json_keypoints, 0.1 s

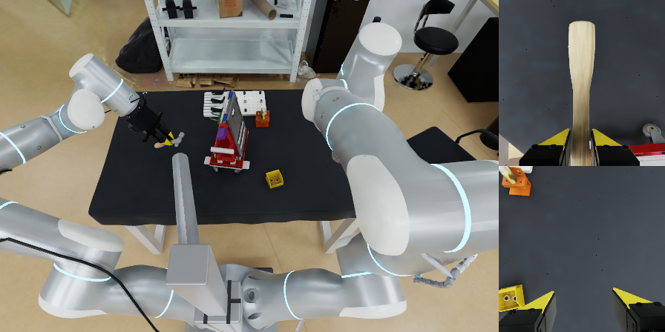R 519 -329 251, 17 3 -99, 19 -98 0, 48. L 537 256 132, -12 -55 -83, 97 -26 3, 17. Camera -115 -42 965, 55 -1 -84, 1 -100 2
{"right": {"points": [498.6, -333.2, 368.7, 512.4, -296.0, 250.5, 525.3, -362.8, 250.5]}, "left": {"points": [551.5, 321.6, 231.0, 554.6, 251.2, 132.1, 519.0, 260.7, 131.1]}}

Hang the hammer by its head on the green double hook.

{"right": {"points": [498.8, -333.0, 368.8, 512.6, -295.9, 250.6, 525.5, -362.8, 250.7]}, "left": {"points": [568.7, 315.8, 231.6, 561.6, 232.0, 145.4, 542.1, 236.7, 144.8]}}
